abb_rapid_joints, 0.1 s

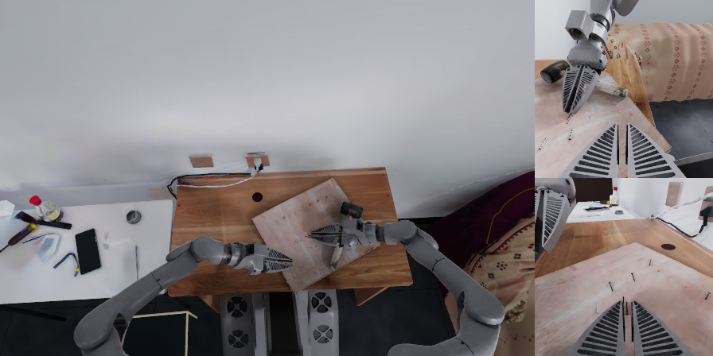R joints -36 -71 -81 -85 50 13 49, 498 -146 30, 21 83 -51, 97 -24 0, 11. L joints 37 69 72 -118 -44 12 -43, 383 -32 91, -4 -84 -54, -100 5 0, 11. Camera 80 50 1302, 47 -2 -88, -6 -100 -1
T_ROB_R: MoveAbsJ [-36.3,-70.5,-80.7,-85.0,50.4,13.3,49.2], vmax, fine, tool0;
T_ROB_R: g_MoveTo 10.5;
T_ROB_L: MoveAbsJ [37.4,68.6,72.0,-117.7,-43.9,11.8,-42.6], vmax, fine, tool0;
T_ROB_L: g_MoveTo 10.6;

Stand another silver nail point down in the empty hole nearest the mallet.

T_ROB_R: MoveAbsJ [-36.4,-70.5,-80.9,-84.9,50.3,13.4,49.1], vmax, fine, tool0;
T_ROB_R: g_MoveTo 12.0;
T_ROB_L: g_MoveTo 12.0;
